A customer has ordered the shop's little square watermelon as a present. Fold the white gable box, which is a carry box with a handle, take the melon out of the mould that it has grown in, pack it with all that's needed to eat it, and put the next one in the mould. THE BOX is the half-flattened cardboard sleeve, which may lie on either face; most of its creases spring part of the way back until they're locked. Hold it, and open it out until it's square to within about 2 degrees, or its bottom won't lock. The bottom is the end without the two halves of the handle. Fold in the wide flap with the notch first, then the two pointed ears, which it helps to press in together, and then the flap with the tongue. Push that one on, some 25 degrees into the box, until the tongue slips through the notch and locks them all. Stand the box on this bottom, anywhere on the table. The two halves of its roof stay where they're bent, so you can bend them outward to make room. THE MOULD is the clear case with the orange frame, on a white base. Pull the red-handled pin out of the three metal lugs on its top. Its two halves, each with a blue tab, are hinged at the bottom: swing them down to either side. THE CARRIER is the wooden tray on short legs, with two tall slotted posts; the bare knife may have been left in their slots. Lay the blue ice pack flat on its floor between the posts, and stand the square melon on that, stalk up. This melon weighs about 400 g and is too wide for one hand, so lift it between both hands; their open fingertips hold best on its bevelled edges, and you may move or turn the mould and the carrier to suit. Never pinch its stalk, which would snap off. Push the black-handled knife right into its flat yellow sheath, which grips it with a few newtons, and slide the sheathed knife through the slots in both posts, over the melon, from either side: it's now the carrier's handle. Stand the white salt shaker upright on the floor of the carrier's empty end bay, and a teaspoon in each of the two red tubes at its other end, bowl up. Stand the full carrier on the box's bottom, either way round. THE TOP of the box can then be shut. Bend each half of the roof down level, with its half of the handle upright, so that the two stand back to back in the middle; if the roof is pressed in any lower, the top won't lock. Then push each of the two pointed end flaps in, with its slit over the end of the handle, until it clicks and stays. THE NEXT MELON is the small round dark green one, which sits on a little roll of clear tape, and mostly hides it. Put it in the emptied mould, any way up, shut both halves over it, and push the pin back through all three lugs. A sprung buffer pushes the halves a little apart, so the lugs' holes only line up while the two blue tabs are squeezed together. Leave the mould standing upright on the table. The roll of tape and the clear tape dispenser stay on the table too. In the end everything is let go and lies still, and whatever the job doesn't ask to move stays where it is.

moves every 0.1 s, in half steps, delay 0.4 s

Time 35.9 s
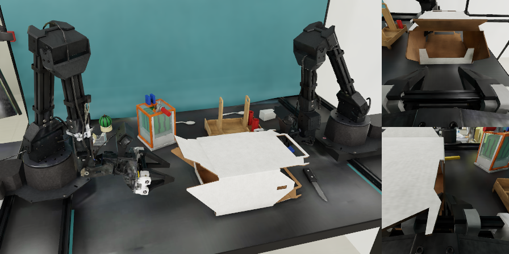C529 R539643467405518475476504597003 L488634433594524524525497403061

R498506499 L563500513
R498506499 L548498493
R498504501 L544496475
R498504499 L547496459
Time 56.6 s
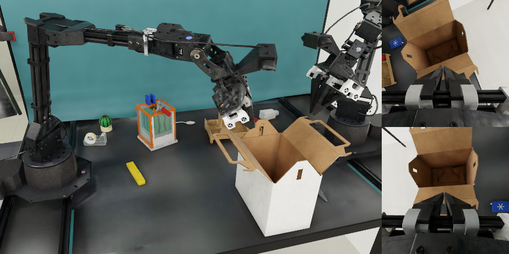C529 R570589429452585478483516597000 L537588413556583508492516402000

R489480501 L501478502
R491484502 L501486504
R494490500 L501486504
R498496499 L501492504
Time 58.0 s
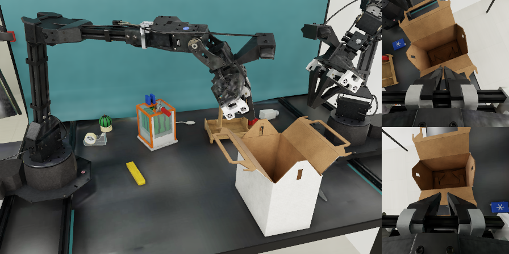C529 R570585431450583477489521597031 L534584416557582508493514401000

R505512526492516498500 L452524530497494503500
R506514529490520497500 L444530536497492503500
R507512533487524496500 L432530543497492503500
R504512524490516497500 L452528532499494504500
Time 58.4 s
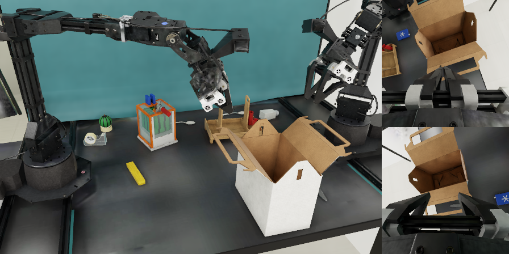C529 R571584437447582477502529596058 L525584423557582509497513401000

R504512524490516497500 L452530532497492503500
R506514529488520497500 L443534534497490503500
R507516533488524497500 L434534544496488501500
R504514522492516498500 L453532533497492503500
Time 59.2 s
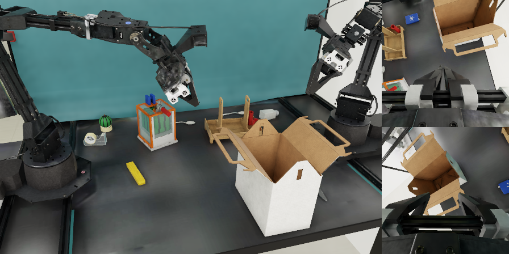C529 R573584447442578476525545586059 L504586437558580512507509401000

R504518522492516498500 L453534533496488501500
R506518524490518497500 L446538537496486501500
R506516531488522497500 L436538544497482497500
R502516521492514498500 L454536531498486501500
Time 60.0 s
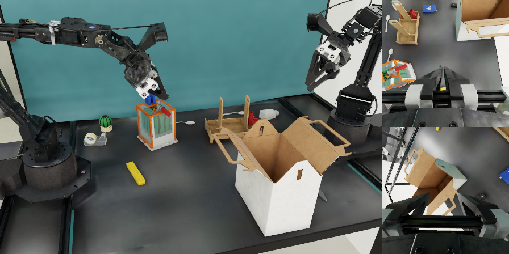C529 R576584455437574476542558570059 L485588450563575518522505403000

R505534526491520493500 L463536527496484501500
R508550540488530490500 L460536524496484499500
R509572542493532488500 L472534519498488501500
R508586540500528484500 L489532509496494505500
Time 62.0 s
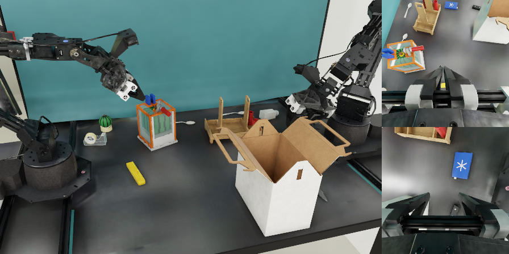C529 R582629478465591524591527532059 L469594461565570529540500408000

R510540517517508484500
R508534515514508487500
R508530515513508489500
R509526513511508491500
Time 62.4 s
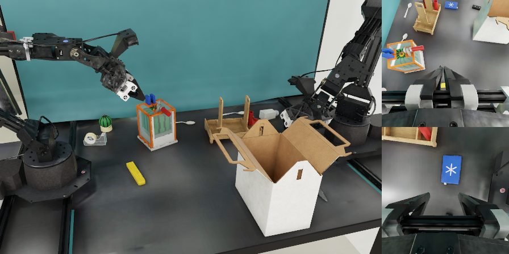C529 R583637481476590535595514529059 L469594461565570529540500408000

R509524513510506493500
R509522513510506493500
R509522513509506490500
R509520513508506492500
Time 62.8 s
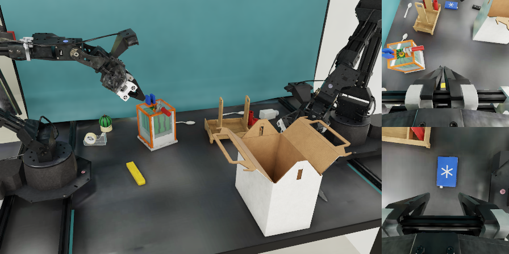C529 R583641482482589541596507526059 L469594461565570529540500408000

R509514511506504493500
R510508509505504495500
R510506509
R510506509
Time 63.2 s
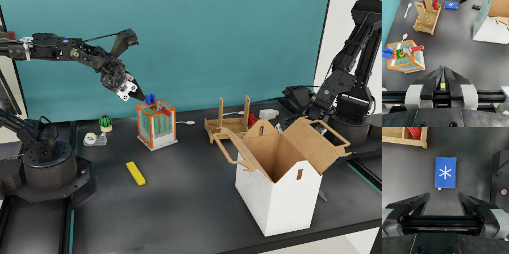C529 R583644482486588545597503524059 L469594461565570529540500408000

R512506510
R510504507
R509504507
R507504506
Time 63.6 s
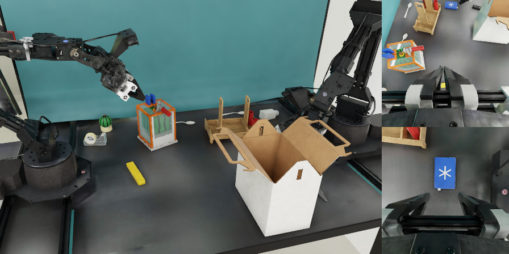C529 R583644482487588546597502524059 L469594461565570529540500408000

R503502503
R503502503
hold
hold
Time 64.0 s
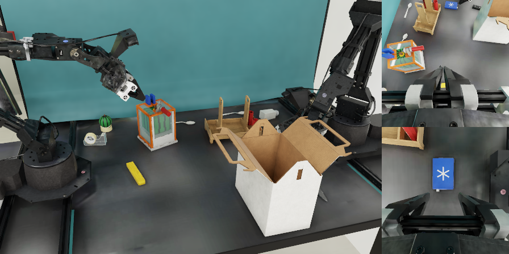C529 R584644483488588547597501522059 L469594461565570529540500408000

hold
hold
hold
R495514505498500501500
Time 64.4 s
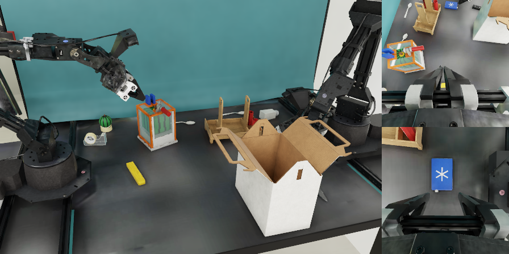C529 R585645484489587547597501522059 L469594461565570529540500408000

R489528509
R489536516
R493538519
R495534517
R497532518
R499520512
R500510506
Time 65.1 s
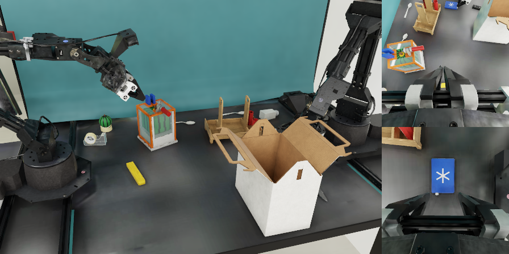C529 R583650486488588546598502522059 L469594461565570529540500408000

hold
hold
R499500502500500500477
R500500500500500500477
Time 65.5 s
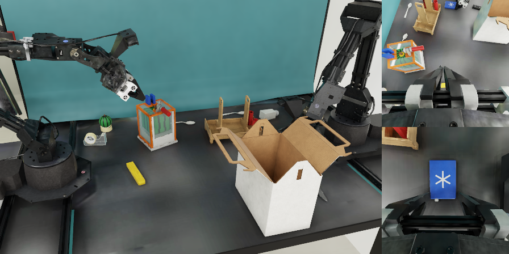C529 R583654488488588546597502522059 L469594461565570529540500408000

R499500502500500500483
R500500500498500499483
R500498500500500500483
R500472500498500501490
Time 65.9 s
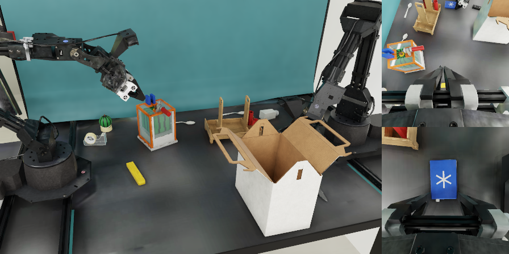C529 R583654488488588546597502522054 L469594461565570529540500408000

R498444499497500503490
R491420504489502516490
R482410503480504528490
R479410507476506535490
R481414509475506537490
R481416509477504537490
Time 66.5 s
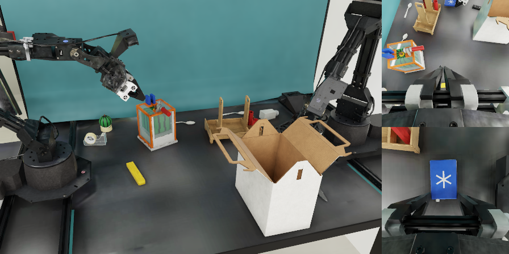C529 R583647488486589544597505522054 L469594461565570529540500408000

R478414511479502538490
R476408510481504538490
R474404509481504538490
R468390510482502541490
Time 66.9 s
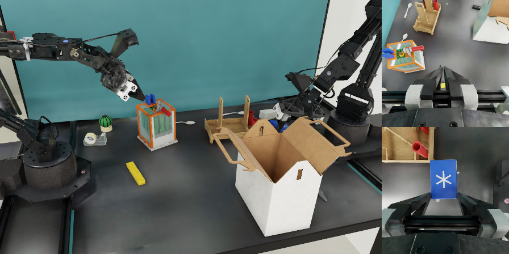C529 R579632490467589531594530515054 L469594461565570529540500408000

R462376510484504543490
R447374518493506533490
R430378526501506525490
R422408534512506510490
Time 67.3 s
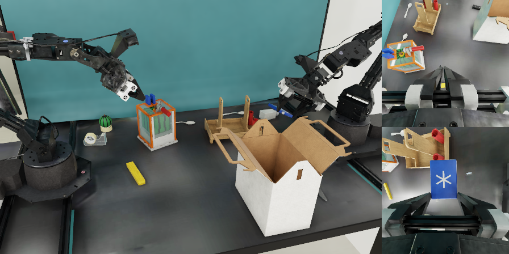C529 R576618492449583522586551507054 L469594461565570529540500408000

R419442536518506497490
R417460535519506491490
R440470523514502494490
R440482523513500491490
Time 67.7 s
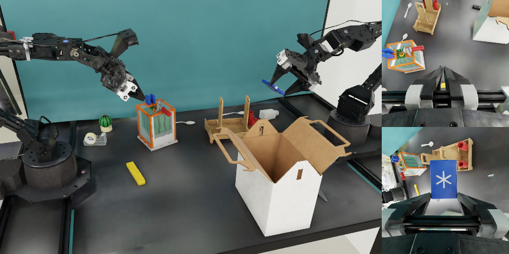C529 R567600496438575524577563502054 L469594461565570529540500408000

R430492526516496486490
R419496536518498482490
R441492525513498491490
R451512519510498488490
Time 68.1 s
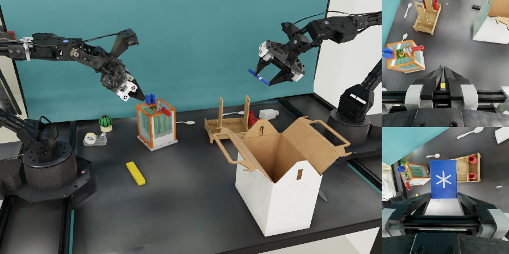C529 R557597501445577533582557505054 L469594461565570529540500408000

R452532516512494480490
R453540518512496479490
R466548511510496480490
R476558504506496479490
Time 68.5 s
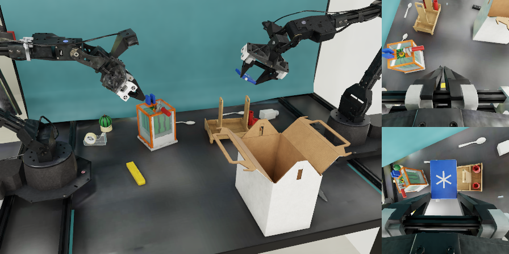C529 R547600506454580539588546509054 L469594461565570529540500408000

R483564501505496476490
R485540500504496487490
R485542500504498487490
R487554501505498483490
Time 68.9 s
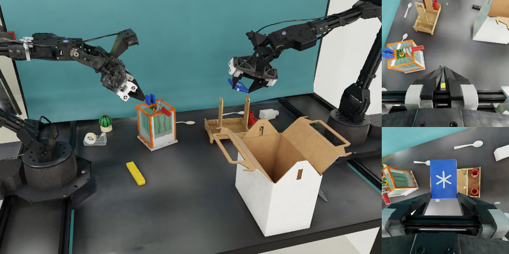C529 R543611509468584543595530512054 L469594461565570529540500408000

R488564499503498480490
R488544499504498487490
R486538498503498490490
R484534498502498492490
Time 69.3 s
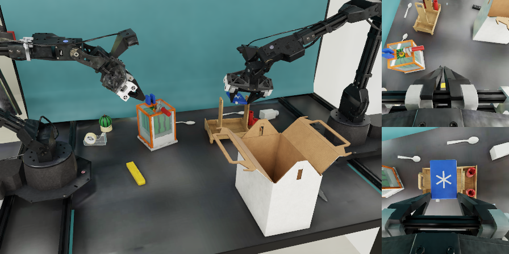C529 R543623509479587544598517513054 L469594461565570529540500408000

R484532498502498494490
R484524498501498496490
R484514498
R484508498499498502490
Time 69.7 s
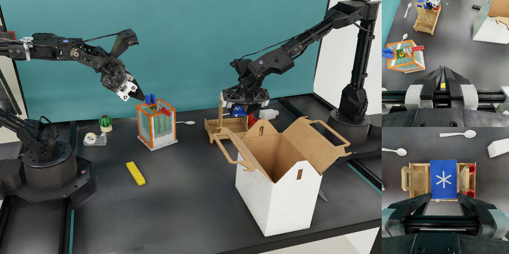C529 R544633509489588546599505513054 L469594461565570529540500408000

R484506498
R486506498
R486504498
R488506499
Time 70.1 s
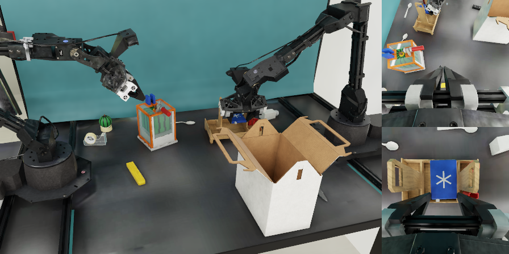C529 R544638509493588546599501514054 L469594461565570529540500408000

R490508499
R492502500
R492496500
R494496500
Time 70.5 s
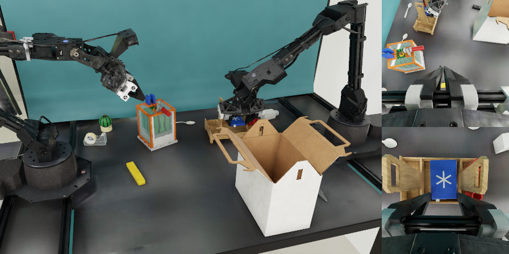C529 R543641509492588546599502514054 L469594461565570529540500408000

R494492500
R494492500
R494492500
R494492500
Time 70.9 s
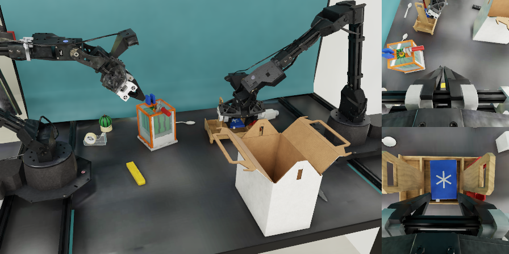C529 R542642509492588546599502514054 L469594461565570529540500408000

R494494498
R494494500
R494494498
R494494498
R496494499
R496494499
R498496499
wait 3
R497498497500502500490
R491494493499504502490
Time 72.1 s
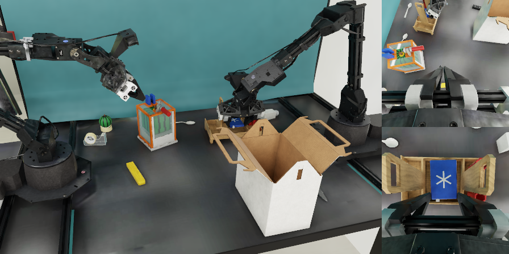C529 R542641509491588546599503514054 L469594461565570529540500408000

R496498493
R499502496
R501504496
R501504496
R501504496
R503506497
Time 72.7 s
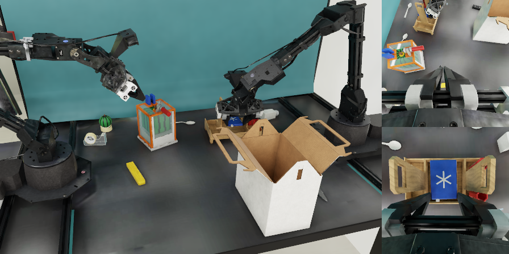C529 R541640509490588546599504512054 L469594461565570529540500408000

R502504499
hold
R501504496
R502504499
hold
R502504499
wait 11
R502508501502502499490
R504516499
R504524499
R502528499
R502532499
R502534499501498498490
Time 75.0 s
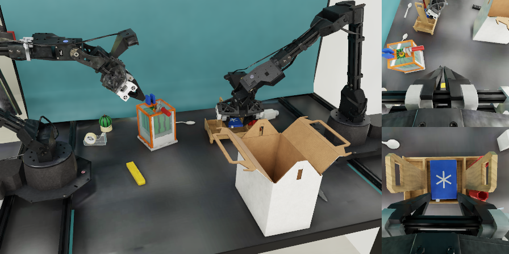C529 R541642508491588546599504511054 L469594461565570529540500408000

R500522500
R500508500
hold
hold
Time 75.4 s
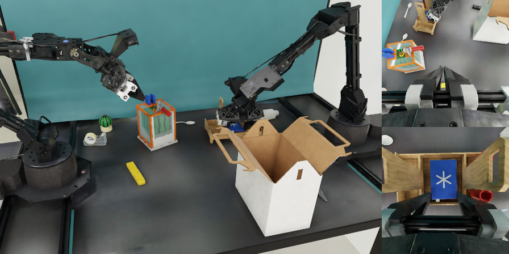C529 R542648508492588547599503511054 L469594461565570529540500408000

R498498499500500500514
R500500500500500500506
R500500500500500500505
hold
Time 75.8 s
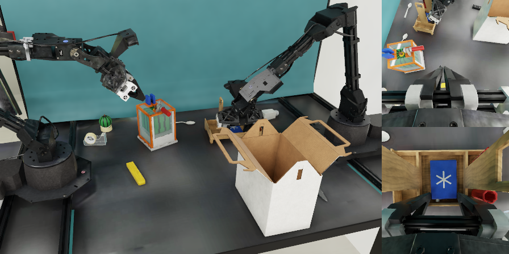C529 R542649508492588547599503511054 L469594461565570529540500408000

hold
hold
R502474494
R501448488
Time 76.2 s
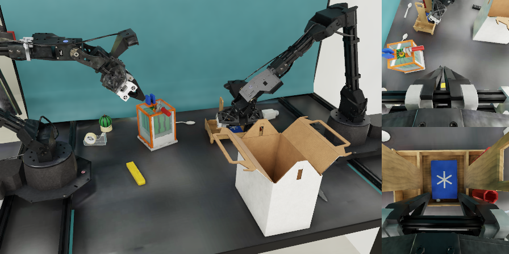C529 R542649508492588547599503512058 L469594461565570529540500408000

R500406479499500504500
R495374474500498508500
R493356481496498522500
R494352490493498533500
R503364505490498535470
R512378516488496528470
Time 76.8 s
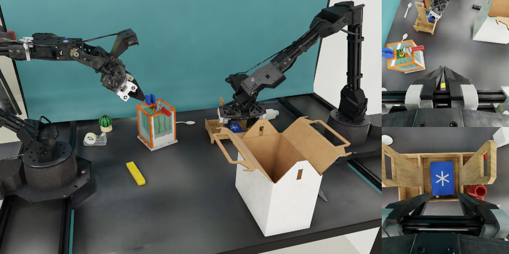C529 R543637506494588547599501511058 L469594461565570529540500408000

R525430528486496506482
R532472534488498490500
R528498533490498485500
R522500525491498487500
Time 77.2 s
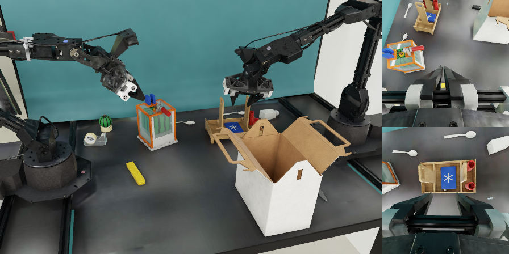C529 R544615505478588542597519512031 L469594461565570529540500408000

R515504519493498490500
R511508513494498492500
R507510510496500493500
R507512510496500493500
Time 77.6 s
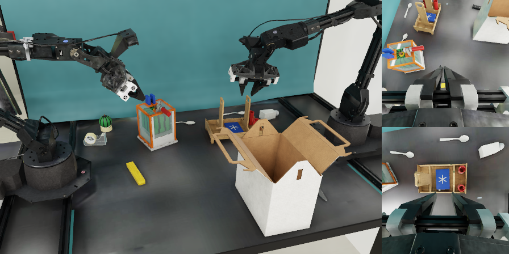C529 R550613510485592535599511513029 L469594461565570529540500408000

R507514510496498491500
R507514512496500491500
R505514512498500491500
R502508509
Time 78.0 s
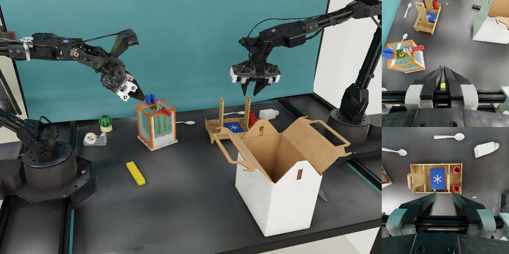C529 R551614511489594532599508513029 L469594461565570529540500408000

R498504506
R496500505
R498500506
R497500503
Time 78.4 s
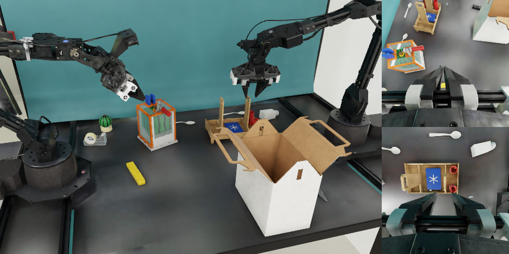C529 R553616512493595530599503513029 L469594461565570529540500408000

R497498503
hold
R496498501
R496496501
